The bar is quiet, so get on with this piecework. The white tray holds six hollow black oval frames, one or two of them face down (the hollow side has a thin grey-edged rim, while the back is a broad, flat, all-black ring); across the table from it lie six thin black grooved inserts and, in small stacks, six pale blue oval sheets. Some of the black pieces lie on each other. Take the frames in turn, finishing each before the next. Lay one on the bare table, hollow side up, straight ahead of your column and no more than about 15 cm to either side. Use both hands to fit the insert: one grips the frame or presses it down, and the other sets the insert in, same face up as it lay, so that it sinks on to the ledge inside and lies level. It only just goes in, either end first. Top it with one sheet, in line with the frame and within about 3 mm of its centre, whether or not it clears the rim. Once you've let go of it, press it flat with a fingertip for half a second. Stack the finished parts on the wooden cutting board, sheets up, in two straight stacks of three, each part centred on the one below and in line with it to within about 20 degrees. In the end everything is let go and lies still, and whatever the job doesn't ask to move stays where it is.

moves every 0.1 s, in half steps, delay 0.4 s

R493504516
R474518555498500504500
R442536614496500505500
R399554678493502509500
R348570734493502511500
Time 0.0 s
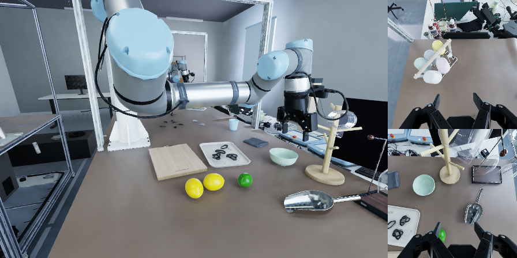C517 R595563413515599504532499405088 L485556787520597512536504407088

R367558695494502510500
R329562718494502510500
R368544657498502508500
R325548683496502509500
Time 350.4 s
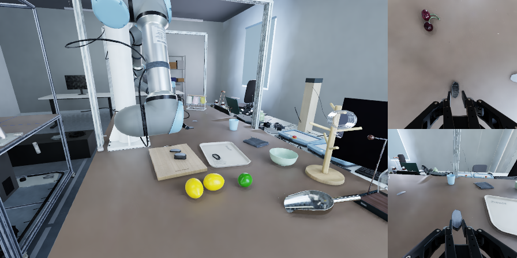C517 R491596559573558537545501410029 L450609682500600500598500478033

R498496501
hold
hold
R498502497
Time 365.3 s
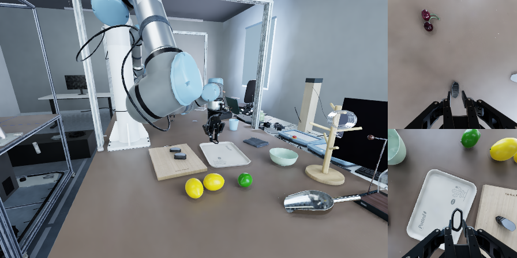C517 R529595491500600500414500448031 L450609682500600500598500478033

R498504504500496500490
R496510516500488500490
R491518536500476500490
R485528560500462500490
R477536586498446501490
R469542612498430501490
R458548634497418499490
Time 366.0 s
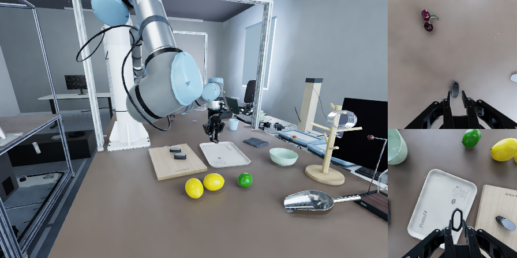C517 R529595493500600500416500446031 L450609682500600500598500478033

R446552653497408499490
R434554667497400499490
R421552677498394501490
R411548683498390501490
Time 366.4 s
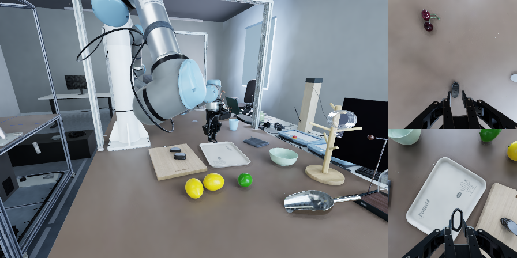C517 R526599504500600500431500428031 L450609682500600500598500478033

R400544685500390500490
R395538683500392500490
R390532675500396500490
R390526663501402502490
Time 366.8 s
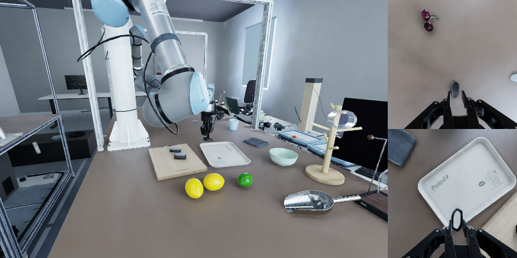C517 R518605524500600499466500406031 L450609682500600500598500478033

R394520647501412502490
R405514626501424502490
R420510603500438500490
R439506573500454500490
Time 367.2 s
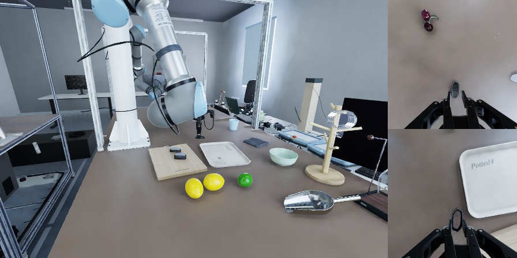C517 R506609546500600500511500401031 L450609682500600500598500478033

R460504547500470500490
R476504526500482500490
R487504513500492500490
R491504505
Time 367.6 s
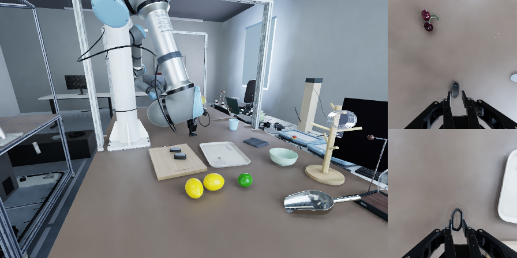C517 R496611560500600500540500408031 L450609682500600500598500478033

R495504503
R497504502
R497502502
R498502501
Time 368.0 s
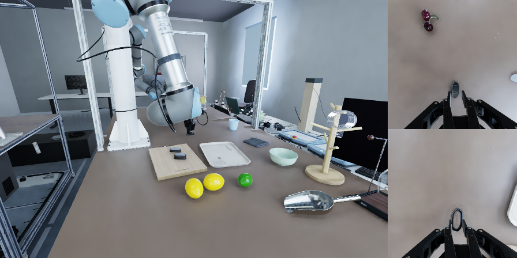C517 R493611563500600501546501411031 L450609682500600500598500478033

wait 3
R500508500 L501512502
R500516500 L499524503
R500522500 L500536504
R500528500 L501544506
R500526500 L501542506
R500524500 L502536503
